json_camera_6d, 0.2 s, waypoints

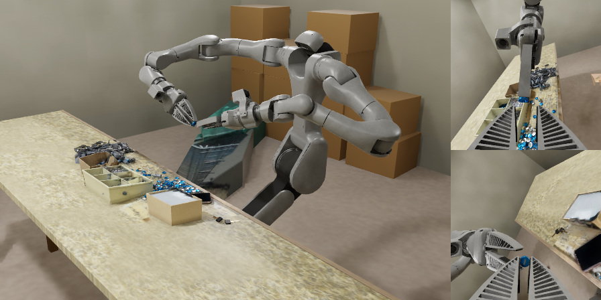R -124 -107 1819, 56 60 -57, -55 78 29, 14. L -81 -93 1790, -81 14 57, 58 10 81, 31. Camera 797, 0 -94 -34
{"right": {"position": [-0.124, -0.107, 1.819], "rotation": [-0.625, -0.150, -0.766, -0.547, 0.784, 0.294], "gripper": 0.014}, "left": {"position": [-0.081, -0.093, 1.790], "rotation": [-0.052, -0.985, 0.163, 0.584, 0.103, 0.805], "gripper": 0.031}}

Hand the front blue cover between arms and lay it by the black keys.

{"right": {"position": [-0.120, -0.105, 1.818], "rotation": [-0.631, -0.146, -0.762, -0.541, 0.786, 0.298], "gripper": 0.012}, "left": {"position": [-0.083, -0.097, 1.793], "rotation": [-0.040, -0.985, 0.167, 0.590, 0.111, 0.800], "gripper": 0.030}}
